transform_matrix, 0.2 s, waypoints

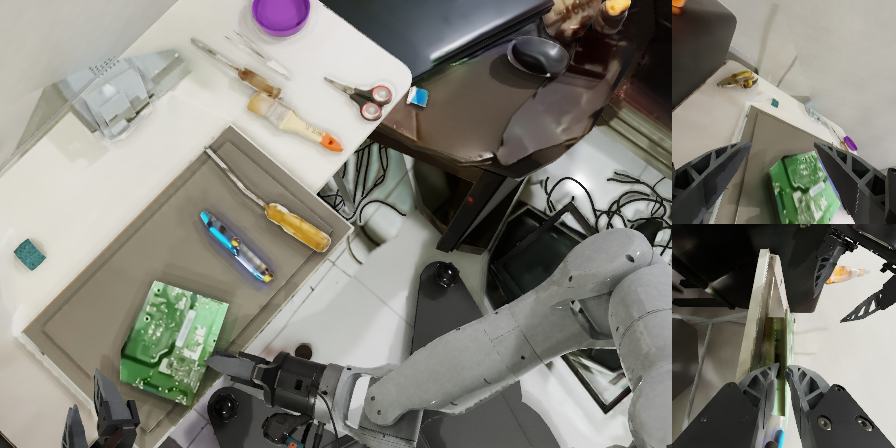R 295 162 161, 65 74 -16, 10 12 99, 13. L 308 311 233, 93 -1 -37, 23 -76 61, 74. Camera 163 42 1068, 24 -12 -96, -44 -90 0
right matrix: -0.751 0.103 0.652 0.295 0.660 0.116 0.742 0.162 0.001 0.988 -0.155 0.161; gripper: 0.013
left matrix: 0.286 0.233 0.929 0.308 0.654 -0.757 -0.012 0.311 0.700 0.611 -0.369 0.233; gripper: 0.074

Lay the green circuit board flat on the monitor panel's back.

right matrix: -0.752 0.092 0.653 0.297 0.659 0.103 0.745 0.163 0.002 0.990 -0.138 0.166; gripper: 0.014
left matrix: 0.286 0.233 0.930 0.308 0.654 -0.756 -0.011 0.311 0.700 0.611 -0.369 0.233; gripper: 0.073
